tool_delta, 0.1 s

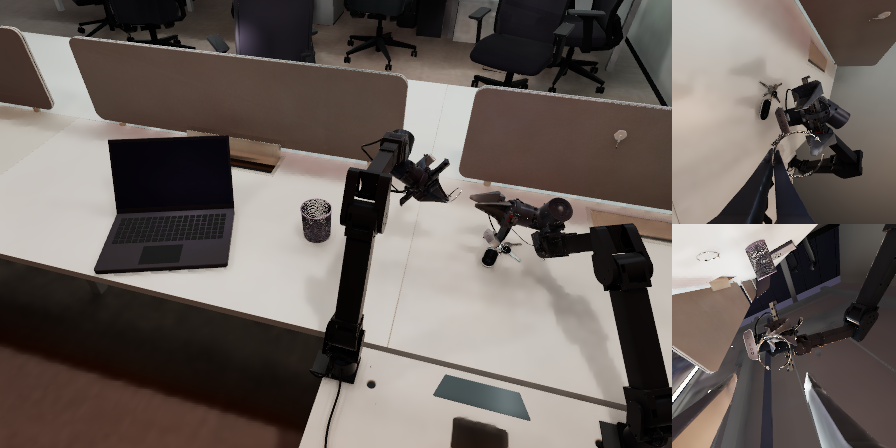R 366 758 903, -96 -19 19, -10 -39 -91, 72. L 283 761 918, 80 59 -7, 59 -81 -6, 2. Camera 939, 0 68 73, 100 0 0

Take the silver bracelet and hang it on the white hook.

R500500500 L499503499499500500498
